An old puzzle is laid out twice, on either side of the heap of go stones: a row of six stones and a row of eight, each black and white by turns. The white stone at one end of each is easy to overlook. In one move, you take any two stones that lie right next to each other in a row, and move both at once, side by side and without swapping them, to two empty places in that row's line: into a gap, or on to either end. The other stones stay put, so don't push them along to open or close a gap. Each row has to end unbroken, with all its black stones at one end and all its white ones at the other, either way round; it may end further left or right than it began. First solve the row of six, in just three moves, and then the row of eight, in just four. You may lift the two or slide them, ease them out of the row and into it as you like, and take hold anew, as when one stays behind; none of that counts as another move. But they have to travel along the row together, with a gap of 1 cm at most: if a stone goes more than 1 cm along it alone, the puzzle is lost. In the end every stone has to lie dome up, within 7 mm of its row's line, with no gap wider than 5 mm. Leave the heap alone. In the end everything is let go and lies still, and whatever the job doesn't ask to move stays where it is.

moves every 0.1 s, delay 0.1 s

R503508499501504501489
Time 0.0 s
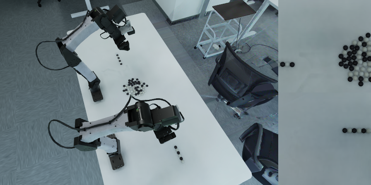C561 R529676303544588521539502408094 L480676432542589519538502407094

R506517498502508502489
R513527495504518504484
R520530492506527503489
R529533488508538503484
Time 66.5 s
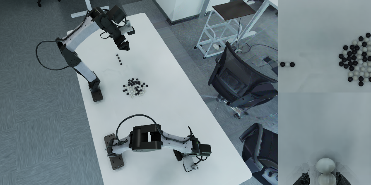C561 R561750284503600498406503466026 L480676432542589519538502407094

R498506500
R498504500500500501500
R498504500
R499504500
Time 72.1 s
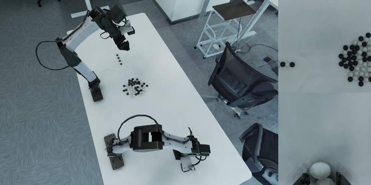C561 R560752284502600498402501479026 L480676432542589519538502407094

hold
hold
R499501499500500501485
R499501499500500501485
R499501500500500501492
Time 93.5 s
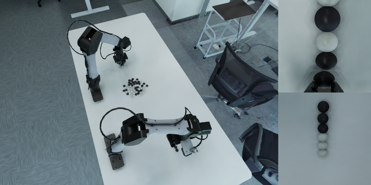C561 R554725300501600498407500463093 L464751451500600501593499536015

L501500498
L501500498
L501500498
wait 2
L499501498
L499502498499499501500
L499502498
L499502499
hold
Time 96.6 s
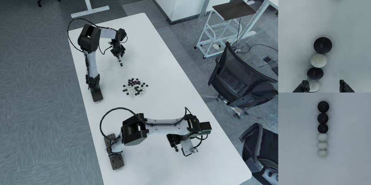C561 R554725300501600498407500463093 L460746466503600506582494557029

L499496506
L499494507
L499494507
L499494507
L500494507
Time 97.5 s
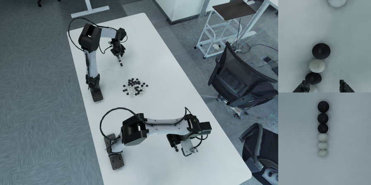C561 R554725300501600498407500463093 L460746468503600506581494558029

hold
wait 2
L500504500499497501500
L499508498497495501500
L498512497496494502500
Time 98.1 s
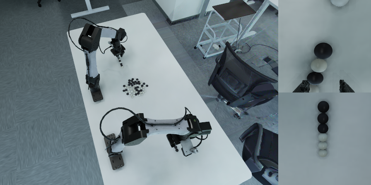C561 R554725300501600498407500463093 L460746467502600505581495558029

L498513495496494502500
L498511496497495502500
L498509496497496501500
L499507497498497501500
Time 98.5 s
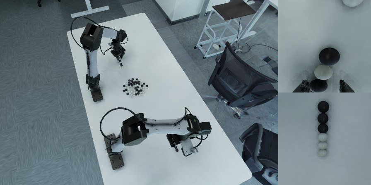C561 R554725300501600498407500463093 L459750467500600501579499561029

L499507497498497501500
L499505498499497501500
L499503498
L500502498
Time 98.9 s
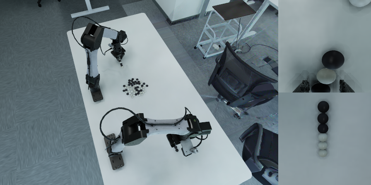C561 R554725300501600498407500463093 L459751466499600500579501562029

L500502498
L500502498
L500502498
L500502498
L500502498
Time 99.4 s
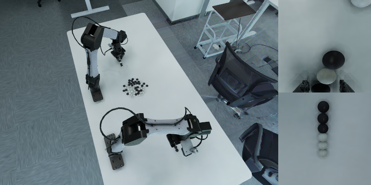C561 R554725300501600498407500463093 L459751466499600500578501563029

L500502498
L500502498
L500502498
L500502499
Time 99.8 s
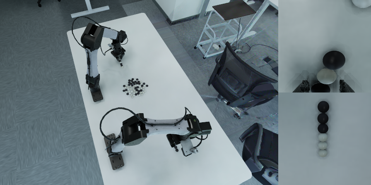C561 R554725300501600498407500463093 L459751466499600499577501564029

L500502499
L499504498499501500500
L499505498498501501500
L499505498
L499503498
L499502499
L499502499
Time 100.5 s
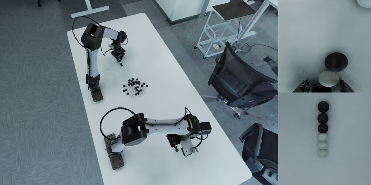C561 R554725300501600498407500463093 L459752466499600499577502564029

L500502499
L500502499
L500502499
L500502499
L499502499
L499502499
L499502499
L500502499
L500502499
L500500499500501500500
L500498500
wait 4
L500499500500501499482
L500498500501501499482
L501498500501501499490
hold
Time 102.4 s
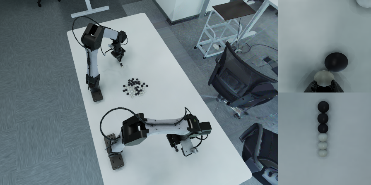C561 R554725300501600498407500463093 L459752466499600499577502564015

L502492502503500498500
L504485504505500497500
L508475506508500496507
L512465508511500494500
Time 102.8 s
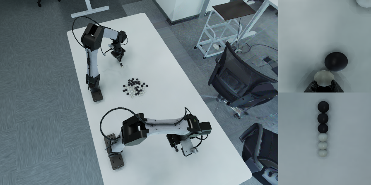C561 R554725300501600498407500463093 L459751466499600499577501564015

L512463508512500493500
L512465506511500494500
L508476503507499496500
L506486502504499497500
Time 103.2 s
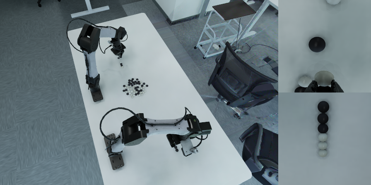C561 R554725300501600498407500463093 L461742468505599509578490562015

L504491501502498498500
L503492501502498498500
L503492501502498498500
L503492501502499498500
L503492501502499498500
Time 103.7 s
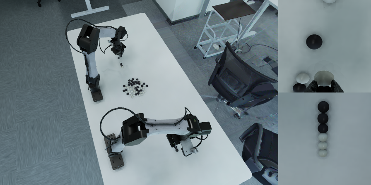C561 R554725300501600498407500463093 L462741468506599510577489563015

L502493501
L502496501
hold
hold
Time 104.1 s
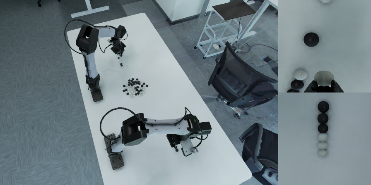C561 R554725300501600498407500463093 L462740468507599512577487563015

hold
L497499507501503501500
L493499513501506502500
L489499522502512503500
L486499529502517504500
L482506530500520505500
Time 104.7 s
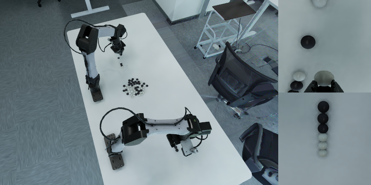C561 R554725300501600498407500463093 L462738471508599514580486559015

L481513527498523507500
L484521518495521507500
L487526512493519507500
L490527506493514506500
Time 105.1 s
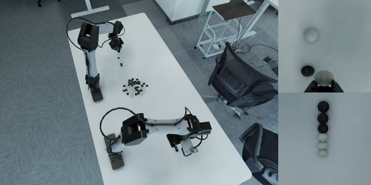C561 R554725300501600498407500463093 L457739479506599512589490545015

L491525502493509505500
L493518502495506503500
L494512503497504502500
L495509504498503502500
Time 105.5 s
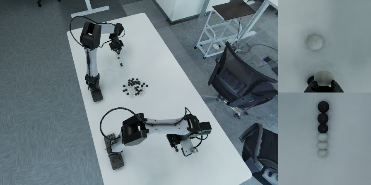C561 R554725300501600498407500463093 L456744478503600507592495538015

L495509504498502502500
L495509504
L495509505
L495508503
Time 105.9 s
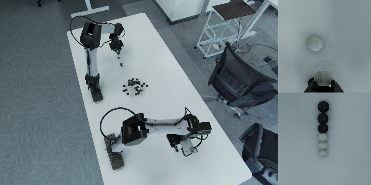C561 R554725300501600498407500463093 L456745479503600506593495537015

L497505502
L499502501
hold
hold
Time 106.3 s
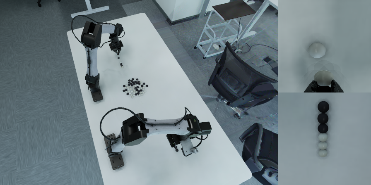C561 R554725300501600498407500463093 L455746480502600505593496536015

hold
L499504499
L498507498498500501500
L497510497497500501500
L497512497497500502500
L497510497497499501500
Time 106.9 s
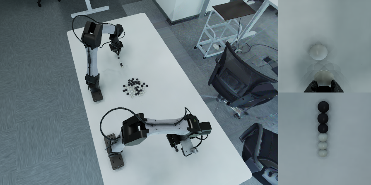C561 R554725300501600498407500463093 L455748479501600503593498536015

L498507498
L499505498
L499504498499500501500
L499504498
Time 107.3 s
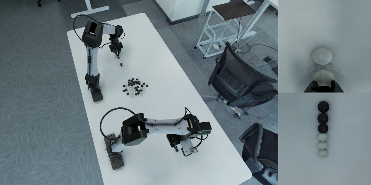C561 R554725300501600498407500463093 L454750479500600501593499536015

L499504498
L500502499
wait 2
L500502499
L499503499
L499503499
L499503499
L499503499
L499502499
L499502499
L499502499
L499502499
L499502499
L500502499
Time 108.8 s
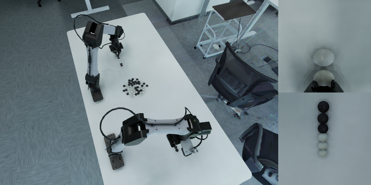C561 R554725300501600498407500463093 L454751478500600500593500536015

hold
hold
hold
L500500500499500500516
